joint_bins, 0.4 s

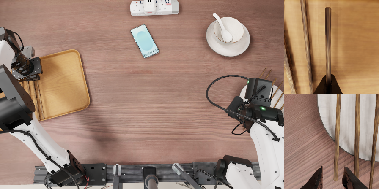R joints -13 62 33 -42 6 22, 210 -314 68, 28 -18 -94, -60 -80 -3, 20. L joints 25 125 92 -58 1 11, 364 435 17, -2 -2 -100, 28 -96 1, 4. Camera 16 18 889, 30 1 -95, -1 -100 -1

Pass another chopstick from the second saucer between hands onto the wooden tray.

128 128 128 128 128 127 51 128 128 129 128 128 128 0
